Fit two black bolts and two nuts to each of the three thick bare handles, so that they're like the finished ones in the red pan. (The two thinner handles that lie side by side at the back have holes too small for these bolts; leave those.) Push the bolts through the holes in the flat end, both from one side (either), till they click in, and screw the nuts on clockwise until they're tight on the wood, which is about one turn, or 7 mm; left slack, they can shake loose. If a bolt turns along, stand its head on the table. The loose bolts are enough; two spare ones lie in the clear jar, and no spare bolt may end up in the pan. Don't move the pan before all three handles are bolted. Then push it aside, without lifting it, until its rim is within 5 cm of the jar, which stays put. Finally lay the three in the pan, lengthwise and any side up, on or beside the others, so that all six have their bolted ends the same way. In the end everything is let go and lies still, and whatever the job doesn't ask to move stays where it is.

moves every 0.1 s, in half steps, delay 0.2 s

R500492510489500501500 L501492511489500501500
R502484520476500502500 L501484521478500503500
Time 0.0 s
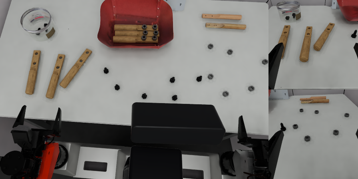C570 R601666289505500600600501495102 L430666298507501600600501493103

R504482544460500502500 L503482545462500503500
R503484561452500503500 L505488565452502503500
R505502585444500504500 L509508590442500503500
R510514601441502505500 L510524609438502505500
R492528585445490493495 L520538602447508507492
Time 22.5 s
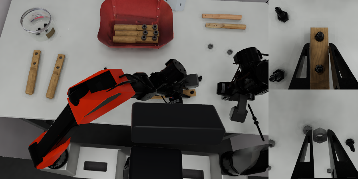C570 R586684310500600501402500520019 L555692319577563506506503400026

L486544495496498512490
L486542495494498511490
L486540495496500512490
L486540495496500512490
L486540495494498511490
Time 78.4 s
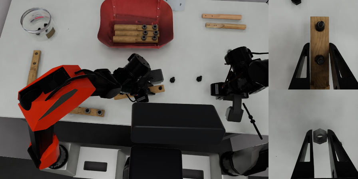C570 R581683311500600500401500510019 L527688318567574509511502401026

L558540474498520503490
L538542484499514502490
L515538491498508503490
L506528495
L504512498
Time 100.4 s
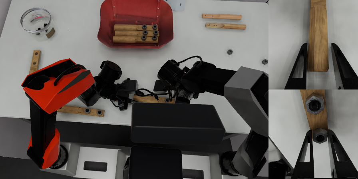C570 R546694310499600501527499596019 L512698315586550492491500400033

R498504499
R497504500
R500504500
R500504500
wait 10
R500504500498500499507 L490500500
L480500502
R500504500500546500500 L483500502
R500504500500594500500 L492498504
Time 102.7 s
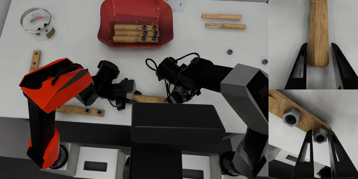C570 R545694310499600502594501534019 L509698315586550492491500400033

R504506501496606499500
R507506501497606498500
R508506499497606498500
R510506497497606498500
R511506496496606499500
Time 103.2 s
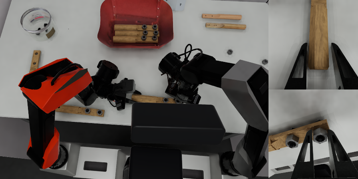C570 R544695311498600502579503439019 L509698315586550492491500400033

R512508494496606499500
R513508493495606496500
R512506491495606496500
R513506490497604498500
R515506491497558498517
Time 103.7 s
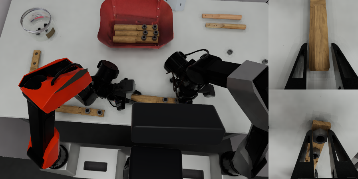C570 R544695311497600502489502401019 L509698315586550492491500400033

R513504490497512498517
R509502492497500498510
R505498496
R504494498
R504492498
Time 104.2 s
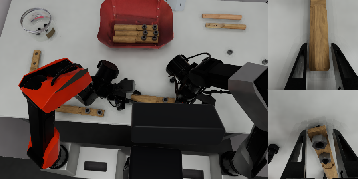C570 R545697310499600501464501407035 L509698315586550492491500400033

R503490500500450500500
R503490500500398500500
R498492506502392501500
R496500505501400498500
R498500503500400500500
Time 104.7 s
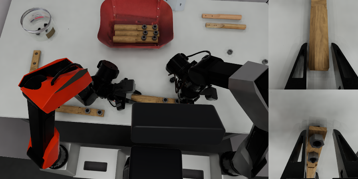C570 R546695310499600501522501402035 L509698315586550492491500400033

R496500502500400500500
R496500502500400500500
R496500502501398498500
R497500500501400498500
R497500498500400500500
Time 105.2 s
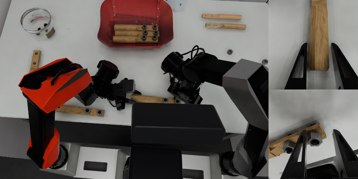C570 R546695311499600500592501462035 L509698315586550492491500400033

R497500498500398500500
R498500499500398500500
R498500499501400498500
R498498499503400500500
R501498496500398500495
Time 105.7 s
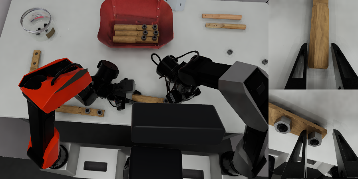C570 R546695311499600500584501554035 L509698315586550492491500400033

R502498497500398500495
R501498498501444498500
R501498498503490500500
hold
hold
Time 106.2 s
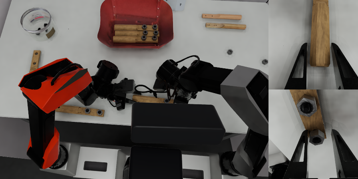C570 R546695310500600500536500593031 L509698315586550492491500400033

hold
hold
R496496495500520500500
R493492492500542500500
R492492497500526500495
R494496501500506500495
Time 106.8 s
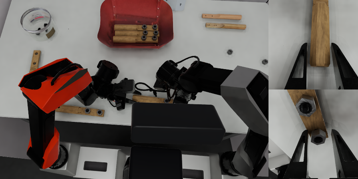C570 R546695309500600500550500586030 L509698315586550492491500400033

R497498500500500500494
R499500502499500502494
R499500502499500502494
R499500502500500500494
hold
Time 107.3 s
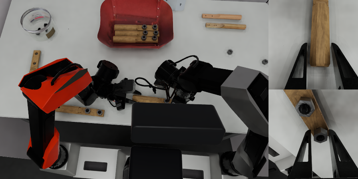C570 R545694309500600501553500585020 L509698315586550492491500400033

hold
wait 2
R500500500500548500500
R500502500500596500500
R500502500499608502500
R502502501499610502500
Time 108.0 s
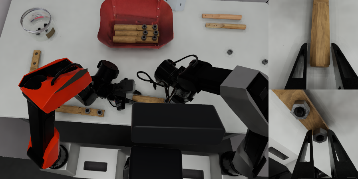C570 R545694309500600501579500561019 L509698315586550492491500400033

R502502501500610500500
R502502501498610499500
R500502500499610502500
R502502501499610502500
R502502501499610502500
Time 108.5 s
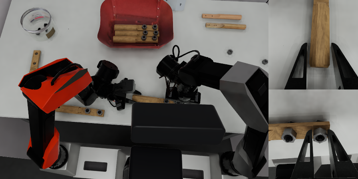C570 R545695309500600501592501462019 L509698315586550492491500400033

R502502501500610500500
R502502501500610500500
R500502500502610501500
R500502500502610501500
R503502500502608501500
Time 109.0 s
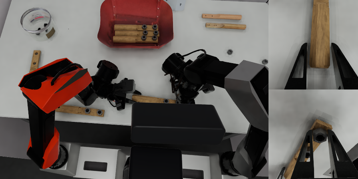C570 R545695309500600501512501401019 L509698315586550492491500400033

R503502500502560501517
R503502500502512501517
R503500500500502500510
hold
hold
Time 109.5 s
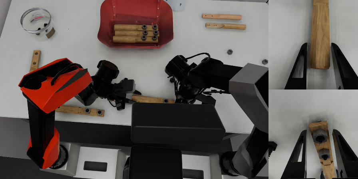C570 R545695309499600501466501406035 L509698315586550492491500400033

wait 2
R501500498500448500500
R501500498500398500500
R499498502500392500500
R498502503498398499500
R496502502498400499500
R496502502500400500500
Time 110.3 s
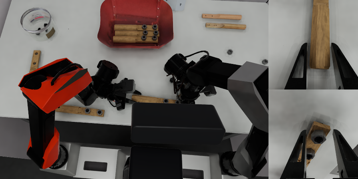C570 R546695309499600501541502409035 L509698315586550492491500400033

R496502499500400500500
R497500500501398498500
R497500500501398498500
R496500499501400498500
R497502498501400498500
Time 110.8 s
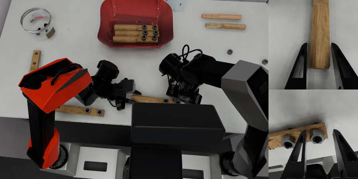C570 R545695310499600500598501481035 L509698315586550492491500400033

R497500498500398500500
R498500499500398500500
R498500499500400500500
R497498498502400501495
R498498499503398500495
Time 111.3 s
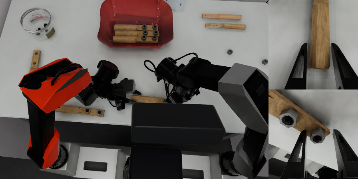C570 R545695309500600499572501569035 L509698315586550492491500400033

R500498497503442500495
R500498497500488500500
hold
hold
hold
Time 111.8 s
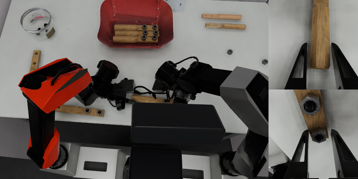C570 R545695309500600500536500593029 L509698315586550492491500400033

R496498499
R493498499500496500500
R494500501500496500495
R497500500500498500495
R498502499500500500494
R498502499500500500494
R498502499500500500494
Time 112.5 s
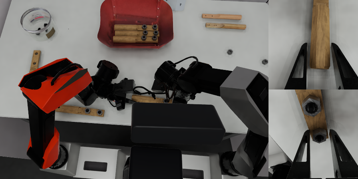C570 R544695309499600500534500594024 L509698315586550492491500400033

R500502500500500500495
hold
hold
hold
R500500500500548500500
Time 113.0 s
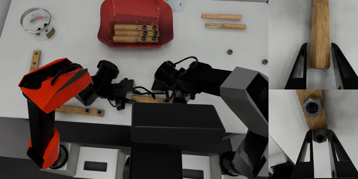C570 R544695309500600500534500594019 L509698315586550492491500400033

R500500500500598500500
R500502500500610500500
R499502502499610502500
R500502503497610500500
R502502504498612499507
R504502505498612499500
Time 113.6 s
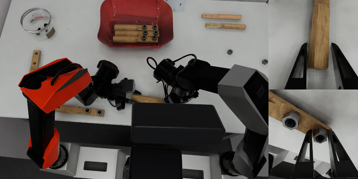C570 R544695308499600501597501523020 L509698315586550492491500400033

R505502504499612502500
R503502502499612502500
R503502500499612502500
R501500498499562502500
R501498498499514502500
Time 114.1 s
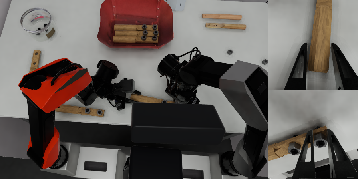C570 R544695310499600501567501426017 L509698315586550493491500400033

hold
hold
R501500498500500500515
R501500498500500500515
R501500498498500499508
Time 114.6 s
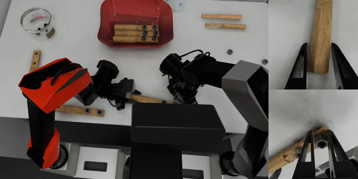C570 R544695310499600501562502422023 L509698315586550493491500400033

hold
hold
hold
R495498496502492501500
R492498491500482500500
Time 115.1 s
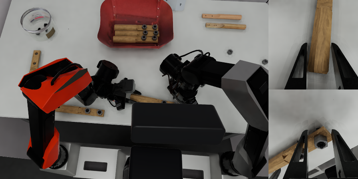C570 R544696309499600501562501422031 L509698315586550492491500400033

R489498489500478500500
R487498487500478500500
R493498492500486500495
R497498498500494500495
R500500500500498500494
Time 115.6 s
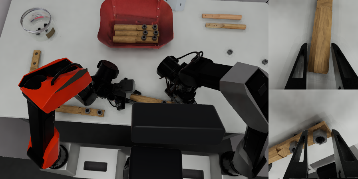C570 R542695307499600500573501431029 L509698315586550492491500400033

R499500502502500501494
R499500502500500500494
R500500500500498500494
R500500500500500500495
hold
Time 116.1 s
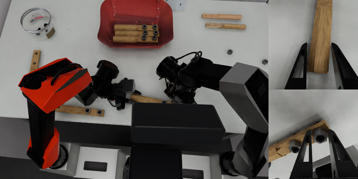C570 R542695307499600500573501432019 L509698315586550492491500400033

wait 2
R500500500500532500500
R500500500500564500500
R500500500502574501507
R500502503502574501500
R501500506502542501500
